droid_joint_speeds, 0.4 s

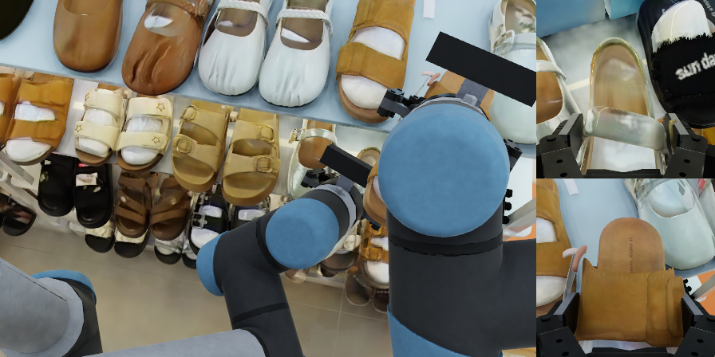R joints -164 -111 108 -119 -112 28, 415 -119 785, 58 -22 -78, -32 -95 3, 68. L joints -243 -86 134 -170 -69 -35, 428 -58 496, 55 -27 -79, -39 -92 5, 58. Camera 114 24 1300, 35 7 -93, 20 -98 0

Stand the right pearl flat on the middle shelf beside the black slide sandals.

[-0.28, 0.06, 0.15, -0.45, 0.32, -0.40, 0.66, -0.03, 0.38, -0.21, -0.03, 0.41, -0.45, 0.78]
